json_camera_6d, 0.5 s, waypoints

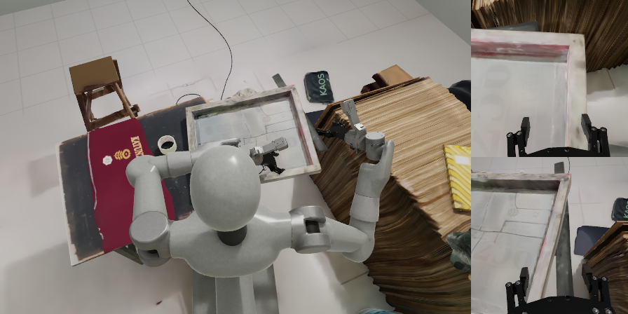R 386 -124 1188, -36 -35 87, 90 -38 22, 71. L 188 23 1236, 72 12 69, 27 86 -43, 70. Camera 1244, 0 -48 -88
{"right": {"position": [0.386, -0.124, 1.188], "rotation": [-0.253, -0.859, -0.446, 0.899, -0.379, 0.219], "gripper": 0.071}, "left": {"position": [0.188, 0.023, 1.236], "rotation": [0.644, -0.491, -0.587, 0.267, 0.863, -0.429], "gripper": 0.070}}

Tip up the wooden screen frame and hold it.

{"right": {"position": [0.386, -0.124, 1.188], "rotation": [-0.253, -0.859, -0.446, 0.899, -0.379, 0.219], "gripper": 0.071}, "left": {"position": [0.272, 0.048, 1.228], "rotation": [0.638, -0.416, -0.648, 0.157, 0.894, -0.419], "gripper": 0.070}}
